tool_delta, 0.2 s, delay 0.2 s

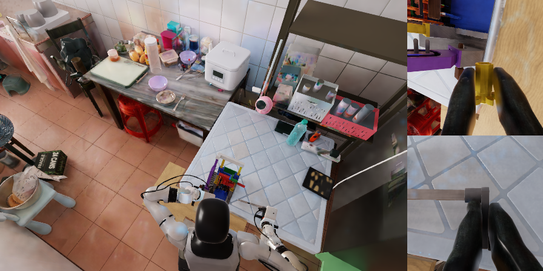R 338 1121 305, 24 59 77, 95 0 -30, 7. L 15 1085 377, 33 91 24, -28 34 -90, 17. Camera 1199, 1 82 57, 100 -2 0

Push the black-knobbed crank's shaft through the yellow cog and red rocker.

R523487501493538504493 L534461486532509517483
